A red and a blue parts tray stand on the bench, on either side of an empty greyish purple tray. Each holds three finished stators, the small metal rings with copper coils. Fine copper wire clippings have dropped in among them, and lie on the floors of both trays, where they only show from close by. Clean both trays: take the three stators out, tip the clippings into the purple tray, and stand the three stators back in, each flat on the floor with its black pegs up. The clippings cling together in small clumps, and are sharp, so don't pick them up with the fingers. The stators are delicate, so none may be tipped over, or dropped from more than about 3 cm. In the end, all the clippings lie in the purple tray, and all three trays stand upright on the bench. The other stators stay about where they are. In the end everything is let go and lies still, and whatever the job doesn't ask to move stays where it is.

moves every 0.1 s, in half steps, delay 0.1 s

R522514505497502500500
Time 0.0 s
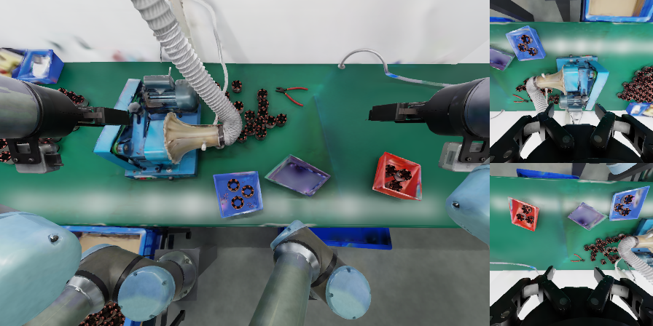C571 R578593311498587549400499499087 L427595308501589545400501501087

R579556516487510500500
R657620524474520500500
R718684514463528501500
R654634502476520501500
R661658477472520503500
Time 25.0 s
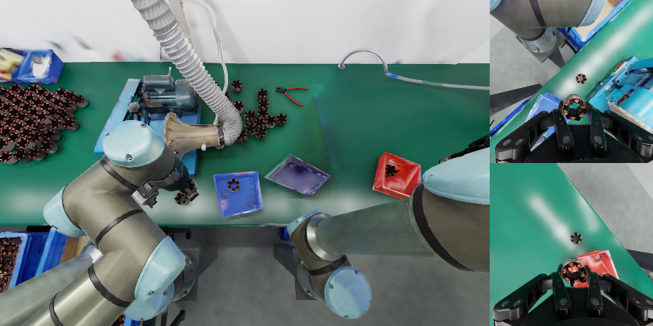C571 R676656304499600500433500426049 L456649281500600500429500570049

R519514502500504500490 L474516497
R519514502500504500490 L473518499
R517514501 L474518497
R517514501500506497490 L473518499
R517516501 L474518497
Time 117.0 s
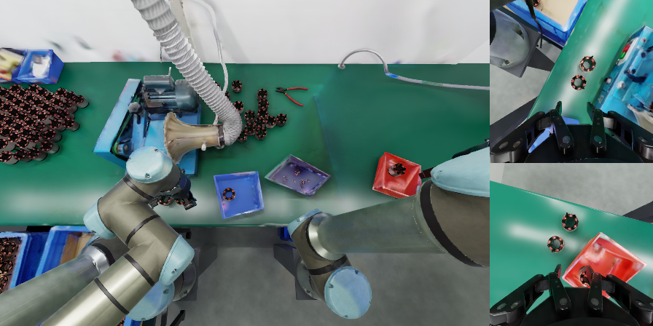C571 R671675299499600500403499477058 L452672281500600500452500588058

R512498494500494500500 L471500498499488502500
R511500493500494500500 L471500498499490502500
R511500493500494500500 L471500498500490500500
R512500492500492500500 L467500497500490500500
R511500493500492500500 L471500498500492500500
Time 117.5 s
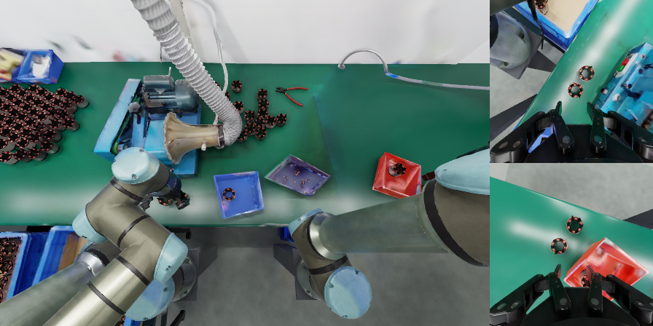C571 R673675298499600500404499471058 L445672280500600500444500583058

R511500493500494500500 L472500496
R509500495500494500500 L474500497
R512500494 L472500496
R509500495500494500500 L476500499
R509500495 L478500498
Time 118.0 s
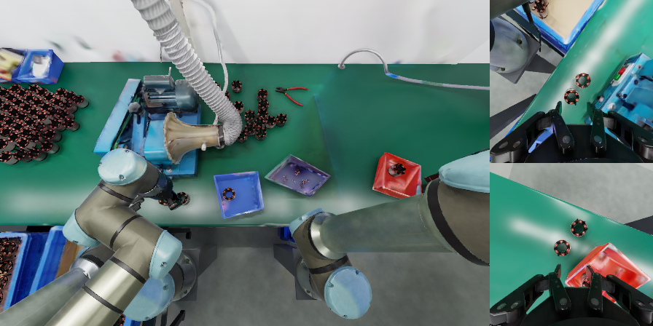C571 R676675296499600500406499466058 L438672280500600500442500581058

R505498497 L487500497
R525482484 L470484496
R544468471 L448468495
R540470475 L456470498
R517486488 L480486499
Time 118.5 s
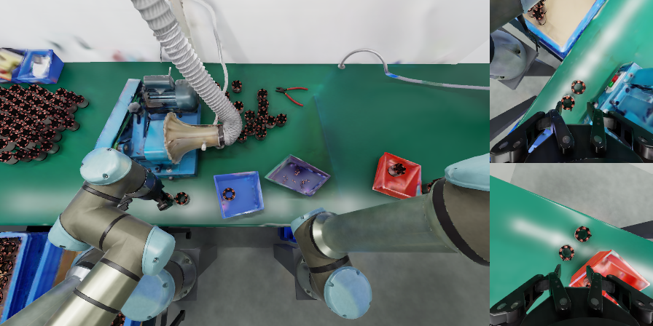C571 R682672292499600500406499465058 L430668279500600500442500581058

hold
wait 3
R505508497501500498508 L494510501500500500508
R509516495501500498508 L488520499500500500508
R512524492500500500508 L484530498500500500508
R511522493 L486526499
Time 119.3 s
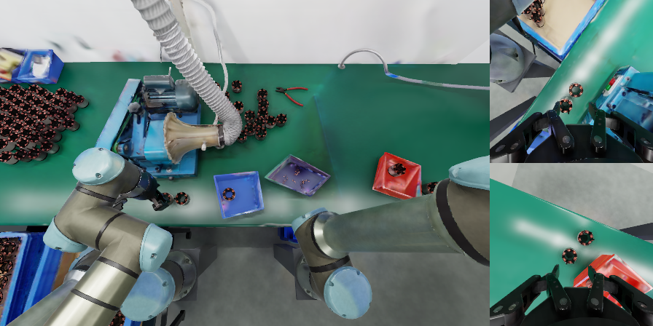C571 R683673292500600500406500465066 L429670279500600500442500581065

R509524495 L486528499
R511524496 L488530499
R511526493 L487532497
R508524493 L488528499
R507524495 L488528499
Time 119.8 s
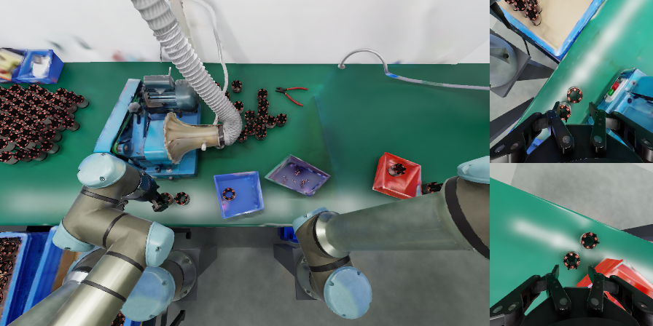C571 R685678290500600500406500465066 L426677279500600500442500581066

R505526497 L493530499
R504526495 L494530498
R504524495 L494526498
R502518497 L494520498
R501518498 L496518499
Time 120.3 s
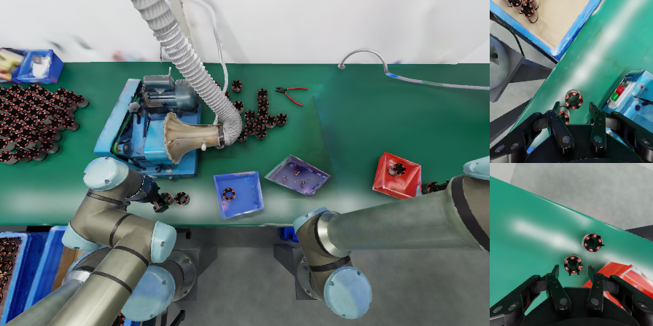C571 R686683289500600500406500465066 L424682279500600500442500581066

R501518498 L498518499
R501520498 L498518499
R500520500 L498518499
R498518499 L500516500
R498516499 L501514498
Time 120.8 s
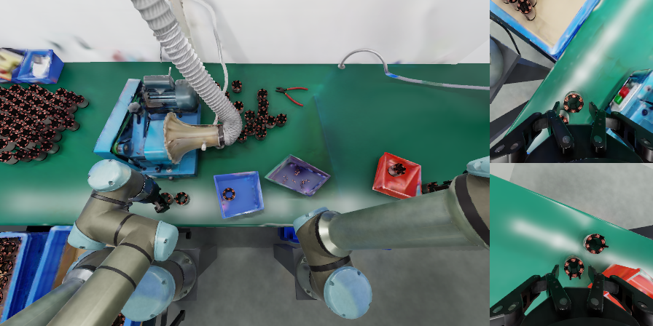C571 R687686289500600500406500465066 L424686279500600500442500581066

R498514499 L501512498
R500514500 L500512497
R500512500 L498512499
R500512500 L498510499
R498510499 L498508499
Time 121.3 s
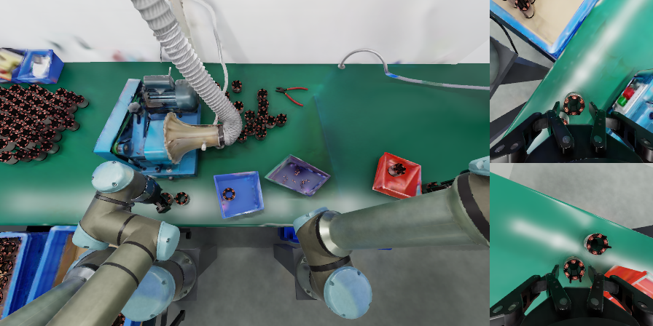C571 R687689289500600500406500465066 L424689279500600500442500581066

R498510499 L498508499
R498508499 L500508500
R500508500 L500506500
R500508500 L501506498
R500508500 L500506497
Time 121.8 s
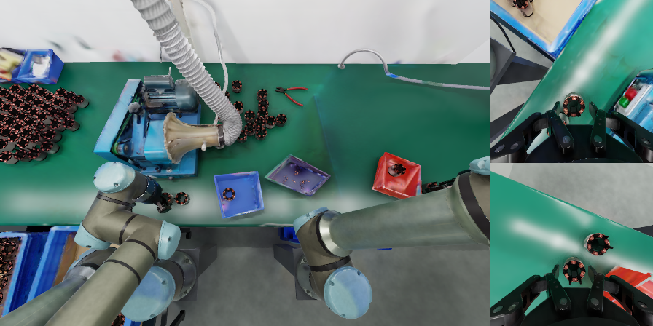C571 R687690289500600500406500465066 L424690279500600500442500581066

R500508500 L500508497
R498508499 L498506499
R498510499 L498506499
R498508499 L500506500
R500508500 L500508500
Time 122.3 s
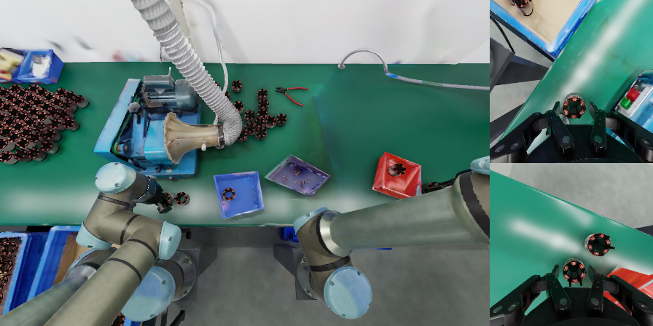C571 R687691289500600500406500465066 L424691279500600500442500581066

R500508500 L500508500
R500508500 L500504497
R500504500
hold
hold
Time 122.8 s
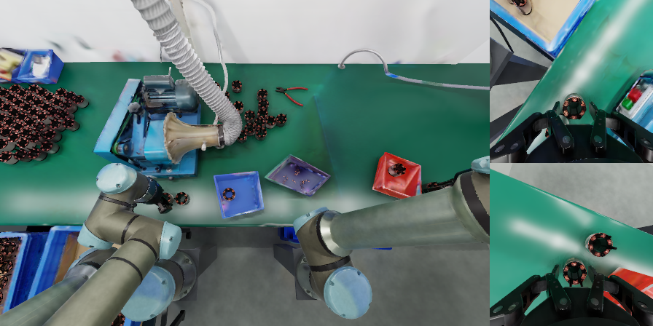C571 R687692289500600500406500465066 L424692279500600500442500581066

hold
R498502499500500500469 L500502500500500500469
R498502499500500500469 L500500500500500500469
R500500500500500500469 L500500500500500500469
R502498501500500500484 L500498500500500500484
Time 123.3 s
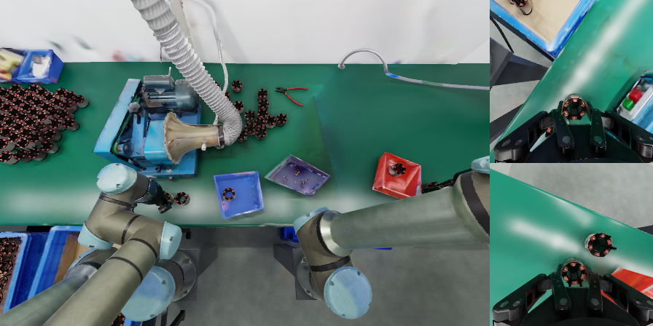C571 R687693289500600500406500465050 L424692279500600500442500581050

R502476501500500500485 L500474500500500500485
R500456500500500500485 L500448500500500500485
R500426500501500498485 L500412503
R502414501 L500396503
R478416505501482498490 L525404507500492500490
